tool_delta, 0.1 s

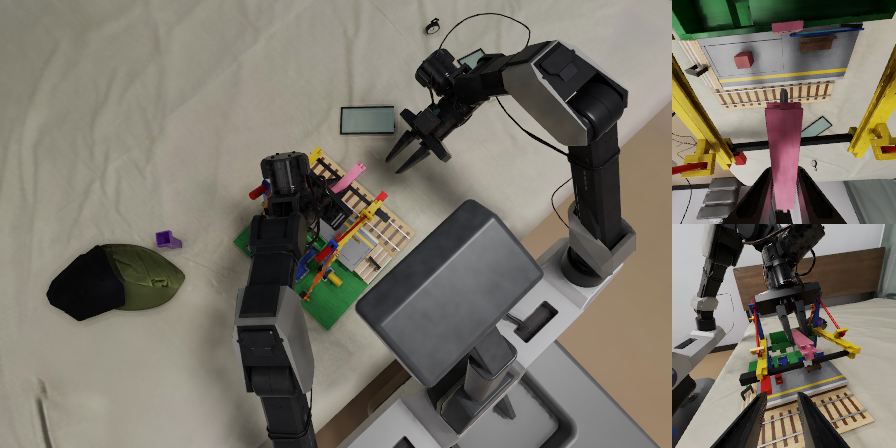R 114 856 299, -69 45 -57, -58 12 80, 26. L 8 858 255, 46 73 50, -69 -6 72, 18. Camera 1060, 0 98 21, 100 0 0

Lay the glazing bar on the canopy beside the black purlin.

R487512510498506494499 L516507503501501493482
